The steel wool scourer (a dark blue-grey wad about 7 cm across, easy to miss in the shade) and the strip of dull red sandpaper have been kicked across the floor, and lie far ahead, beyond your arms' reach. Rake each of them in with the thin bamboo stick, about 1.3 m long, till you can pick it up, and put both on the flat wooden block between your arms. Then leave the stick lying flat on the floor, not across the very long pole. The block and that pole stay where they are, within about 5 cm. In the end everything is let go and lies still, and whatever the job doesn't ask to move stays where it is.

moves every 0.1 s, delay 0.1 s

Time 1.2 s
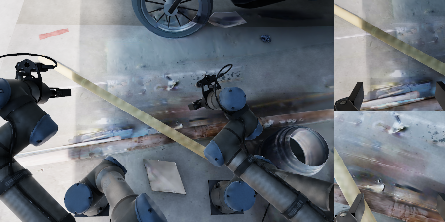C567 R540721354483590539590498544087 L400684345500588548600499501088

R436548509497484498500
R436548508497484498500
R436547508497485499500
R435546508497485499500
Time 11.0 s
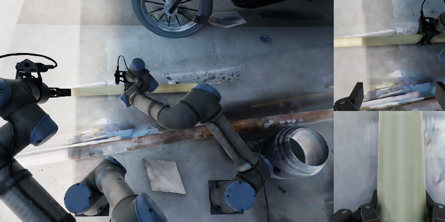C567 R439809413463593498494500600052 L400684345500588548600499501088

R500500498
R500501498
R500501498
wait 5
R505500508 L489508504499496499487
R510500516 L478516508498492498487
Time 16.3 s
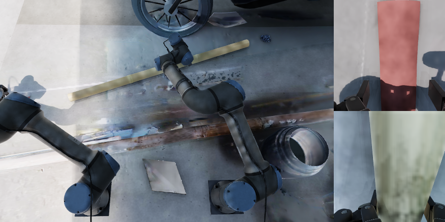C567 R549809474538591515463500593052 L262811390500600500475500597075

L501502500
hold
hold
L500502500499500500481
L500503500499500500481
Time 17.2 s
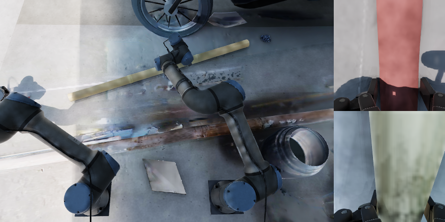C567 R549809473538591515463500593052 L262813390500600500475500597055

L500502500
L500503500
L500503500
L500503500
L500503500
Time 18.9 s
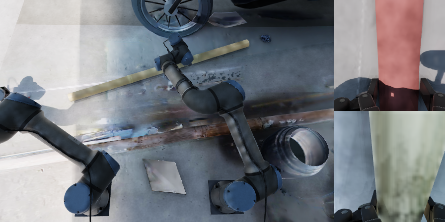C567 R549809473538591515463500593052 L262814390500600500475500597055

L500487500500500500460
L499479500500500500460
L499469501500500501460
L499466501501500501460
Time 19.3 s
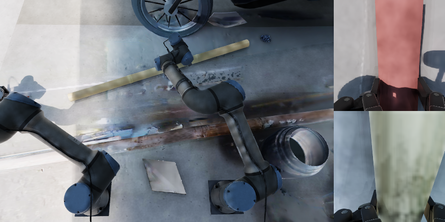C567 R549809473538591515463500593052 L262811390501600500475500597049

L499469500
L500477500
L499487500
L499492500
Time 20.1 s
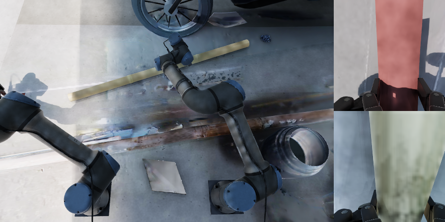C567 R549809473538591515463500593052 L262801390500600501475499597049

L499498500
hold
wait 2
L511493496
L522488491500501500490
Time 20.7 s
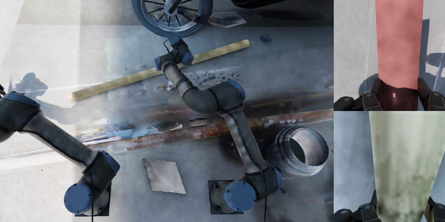C567 R549809473538591515463500593052 L262800390500600501475499597049

L540478483
L550474481500503500490
L560469476500503500490
L563468475500504500490
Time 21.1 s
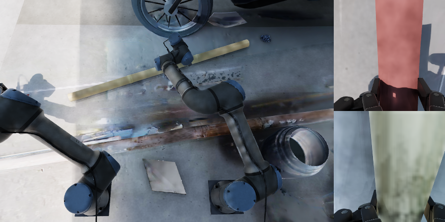C567 R549809473538591515463500593052 L276792384500600501476499597049

L567472473500503500490
L569477472500503500490
L570483472500503500490
L570486471500503500490
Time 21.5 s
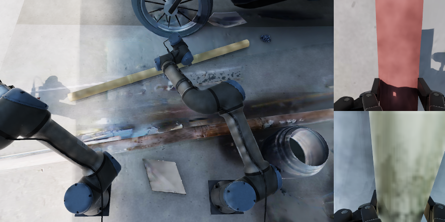C567 R549809473538591515463500593052 L300783374500600501480499598049

L571489471500504500490
L571491471500503500490
L571492471500504500490
L571493471500503500490
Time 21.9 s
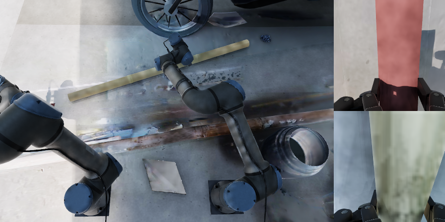C567 R549809473538591515463500593052 L326778364500600501484499599049

L572494470500504500490
L571494471
L571495469499503500490
L571495469499503500490
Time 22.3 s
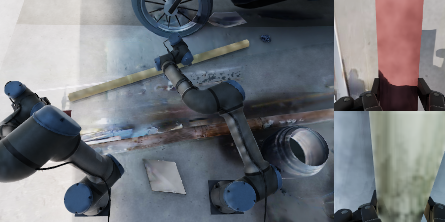C567 R549809473538591515463500593052 L352776353500600501488499599049

L571497467500504500490
L570497467500503500490
L569499465500503500490
L569499464500503500490
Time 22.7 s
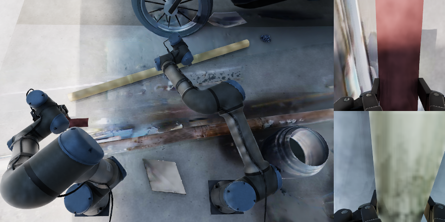C567 R549809473538591515463500593052 L377774342500600500492499600049

L568501462500503500490
L568501462500503500490
L568502462499503500490
L567502461499503500490
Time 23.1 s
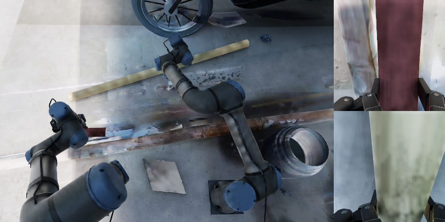C567 R549809473538591515463500593052 L402774329500600501496499600049

L566502460499503500490
L566503459500503500490
L566503459
L566503459500503500490
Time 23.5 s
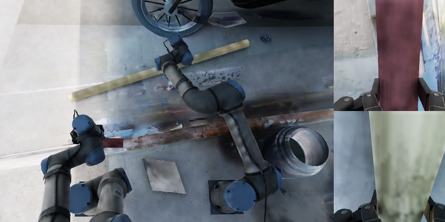C567 R549809473538591515463500593052 L426775315500600500499500600049

L566503459500503500490
L567503459499503500490
L566503459499503500490
L566503459499503500490
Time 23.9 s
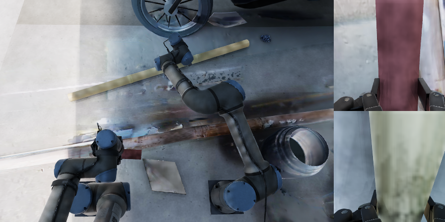C567 R549809473538591515463500593052 L451776301500600500503500600049

L565503460500503500490
L566503459500503500490
L566504459
L566505459500503500490
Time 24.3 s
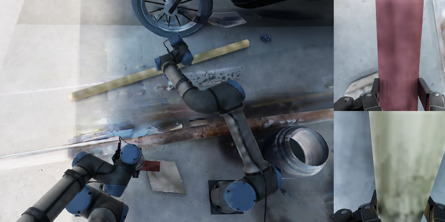C567 R549809473538591515463500593052 L475776287500600501506499600049

L566508460
L565511460499503500490
L556524465
L546536471499503500490
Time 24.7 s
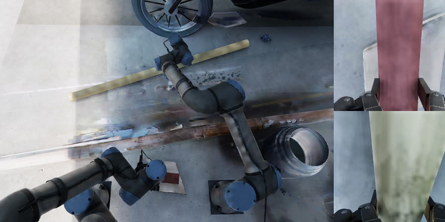C567 R549809473538591515463500593052 L499779273500600500509500600049

L524543484
L510541493
L499532499
L499525499
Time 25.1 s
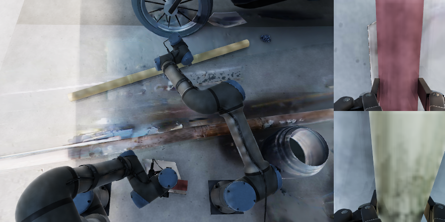C567 R549809473538591515463500593052 L508793268501600500511500599049

L499513499
L499506499
hold
hold
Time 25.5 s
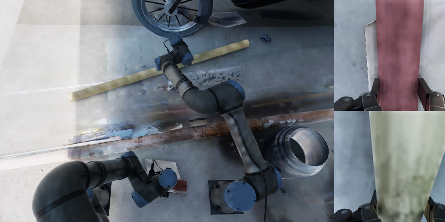C567 R549809473538591515463500593052 L508797268500600500511500599049

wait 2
R510500506500497500490 L500501499500500501522
R521500513500495500490 L500500499500500501522
R538501524500491500490 L500500500500500500522
R548502530500490500490 L499500500500500500515
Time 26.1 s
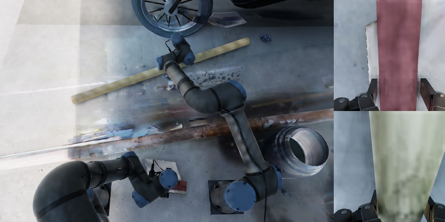C567 R553809476537591517459500591052 L508798268500600500511500599062

R558503533500488500490 L500489501
R561503532500489500490 L500479500
R566502528500489500490 L500459502
R568501524500490500490 L499449502
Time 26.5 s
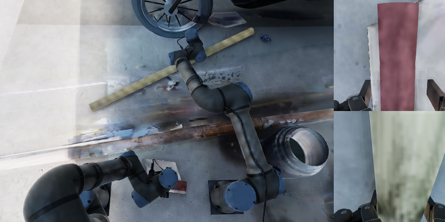C567 R573810488535591522447500585052 L508793268499600499511501599071

R572501517500492500490 L491445522
R572500513500494500490 L482451540
R574500506500497500490 L474463558
R574499502 L472470562
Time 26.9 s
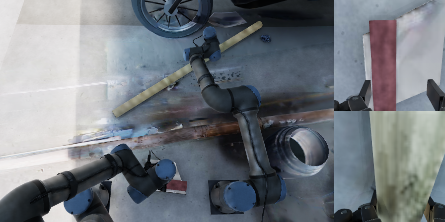C567 R599811495533591525439500579052 L503775277500600500511500599071

R570500496500503501490 L470478566
R565500492500506501490 L469480567
R540500488500512500490 L467482566
R517500486500515500490 L466482565
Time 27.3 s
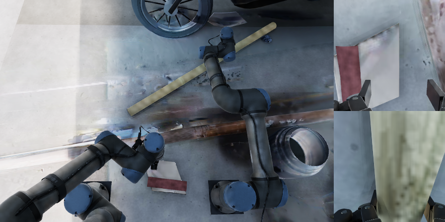C567 R623811494533591523442500582052 L492767300500600500511500599071

R498500485500517500490 L460482561
R493499486500517500490 L455483558
R494499486500517500490 L446485550
R496499486500517500490 L442485545
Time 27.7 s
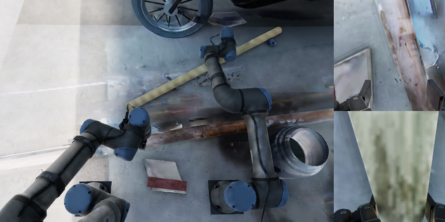C567 R624811489537591516460500592053 L477760321500600500511500599071

R500499486500517500490 L435488535
R501499486500517500490 L432489529
R504500485500516500490 L428492522
R506501485500515500490 L427493518
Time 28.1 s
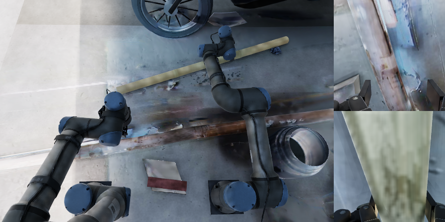C567 R624810484540591508480500598055 L454756334500600500511500599071

R508500483499516500490 L426494515
R509500483500516500490 L426493515
R509500482500515500490 L433493513
R509500481500515500490 L440493513
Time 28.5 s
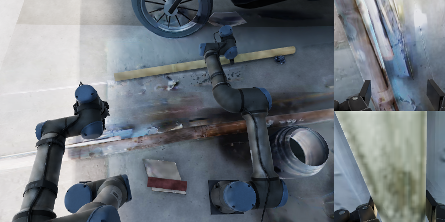C567 R627811478541591500499500600056 L427754339500600500511500599071

R510500479499515500490 L456496509
R500500500500500500490 L500500500
R500500500 L500500500
R494499514501490500460
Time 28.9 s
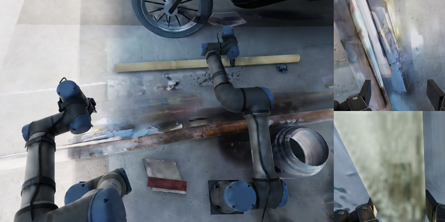C567 R628810475541591497507500600055 L416752341500600500511500599071

R499500500500500500460 L486499503
R500500500500500500460
R500500499500500500460
hold
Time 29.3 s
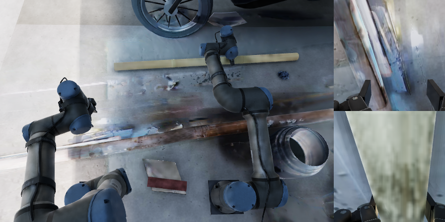C567 R627810477541591499503500600053 L415752342500600500511500599071

hold
hold
hold
R501498496499502500490
R503495493499503500490
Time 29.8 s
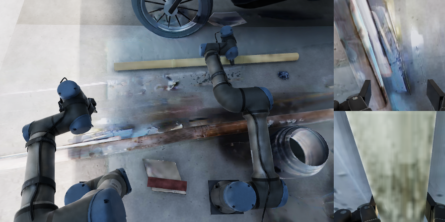C567 R627810477541591499503500600053 L415752342500600500511500599071

R506495488500506500490
R508496486500507500490
R508496483501509500490
R507497481501509500490
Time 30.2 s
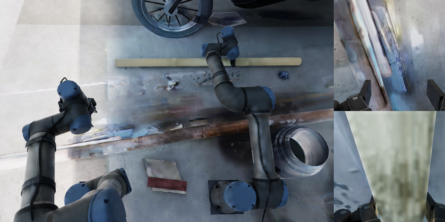C567 R629810472541591495510501599053 L415752342500600500511500599071

R506497478501509500490
R506497478501509500490
R504497475500509500490
R503497473501509500490
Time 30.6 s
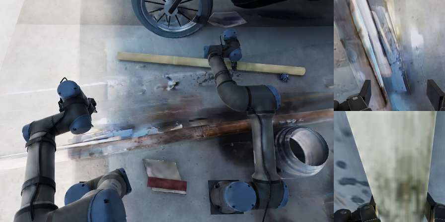C567 R631810464540591490521501598053 L415752342500600500511500599071

R499496469501507500490
R497497467501506500490
R494497469500504500490
R493497473501503500490
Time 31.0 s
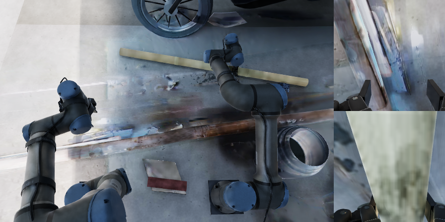C567 R631810452539591487530501595053 L415752342500600500511500599071

R494497481
R495497486
R496498497500499501490
R496498502500497501490
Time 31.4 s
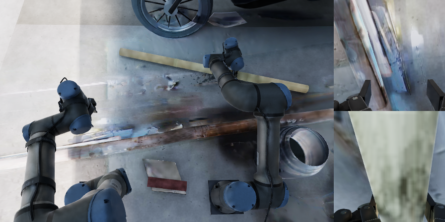C567 R630810445539591487532500595053 L415752342500600500511500599071

R496498509500494500490
R496500509501492500490
R495501511500490500490
R494501512500489500490
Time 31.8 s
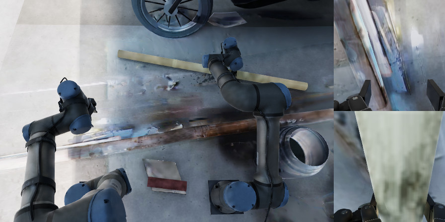C567 R628809447539591489525501597052 L415752342500600500511500599071

R494499512500489500490
R495500510501491500490
R497501507500493500490
R498500506500495500490
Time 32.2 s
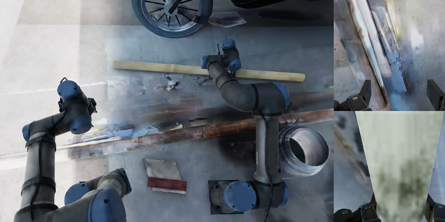C567 R626810450540591494512501599052 L415752342500600500511500599071

R499500504
R499500502
hold
hold
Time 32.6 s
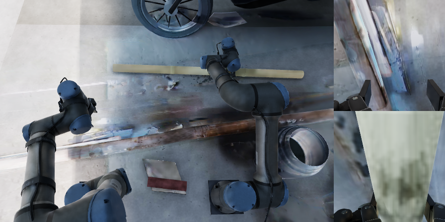C567 R626810451540591495509501600052 L415752342500600500511500599071

hold
R500500501501500500535
R500500500501500500535
R500500500500500500535
R500498500500500500527
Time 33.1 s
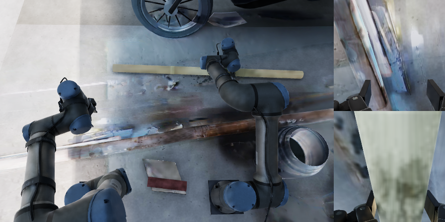C567 R626810451540591496509500600066 L415752342500600500511500599071

R495488501500500500514
R491481501
R484463502
R480452503
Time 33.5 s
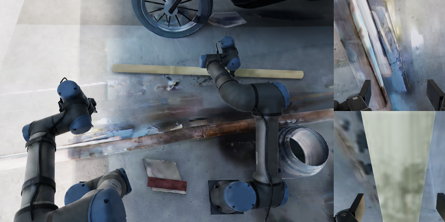C567 R624805452540591496509501600087 L415752342500600500511500599071

R500447491500499500500
R524451480500497501500
R552465467500495502500
R561477465501494502500
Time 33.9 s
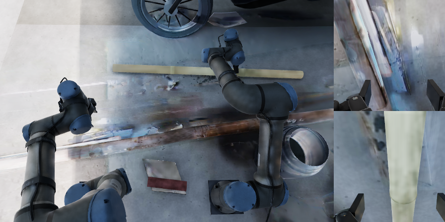C567 R626788447540592497507501600087 L415752342500600500511500599071

R567489463500494502500
R568492464500495502500
R569494464500495503500
R569494464500495502500
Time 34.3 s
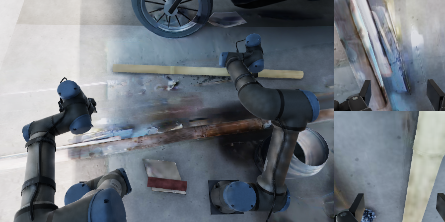C567 R650783435538593499500501600087 L415752342500600500511500599071

R568494464500494502500
R568495464500494502500
R568495463500494503500
R569495463500495502500
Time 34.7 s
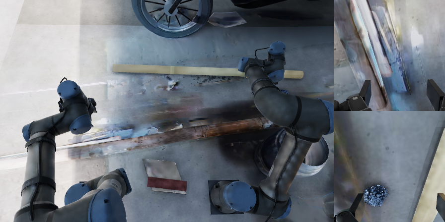C567 R675781423535594502492501600087 L415752342500600500511500599071

R563495466500495502500
R557496470500496502500
R541496478500497502500
R531497484500498501500
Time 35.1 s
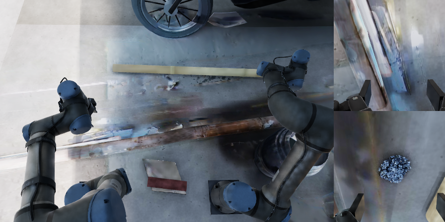C567 R698780411533594504486501599087 L415752342500600500511500599071

R515500492
R507501497
hold
hold
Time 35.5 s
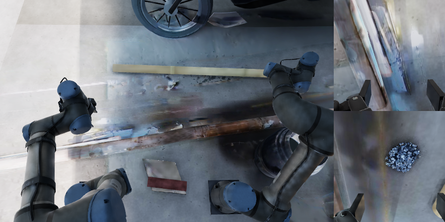C567 R703779408532595504485500599087 L415752342500600500511500599071

hold
hold
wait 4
R500507501501505500500
R499514503501510501500
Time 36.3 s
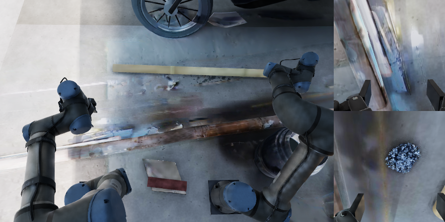C567 R703779408532595504486500599087 L415752342500600500511500599071

R498526507502519502500
R497533509502524502500
R498544509503529502500
R499547509503529502500
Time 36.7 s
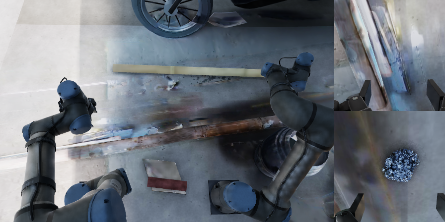C567 R703789411530595499510498600087 L415752342500600500511500599071

R504548506502521502500
R507546502501511501500
R508537499500503501500
R507527498
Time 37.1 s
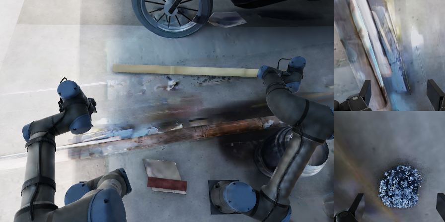C567 R704806412527596494532496595087 L415752342500600500511500599071

R504513500
R502505499
hold
hold
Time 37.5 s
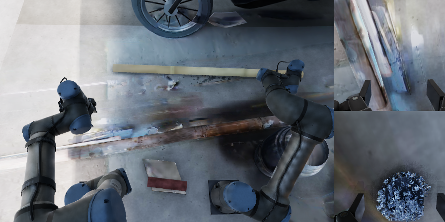C567 R705811412527596494533496594087 L415752342500600500511500599071

hold
R501499500500500500460
R501499500500500500460
R501499500500500500460
R500499500500500500460
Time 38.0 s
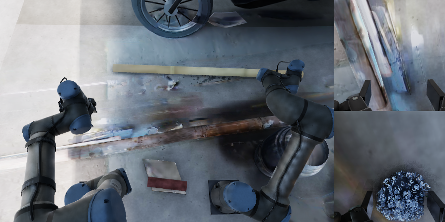C567 R705811412527596494533496594060 L415752342500600500511500599071

R500499500500500499460
R500499500500500499460
R500490500500500500460
R499482501500500500460
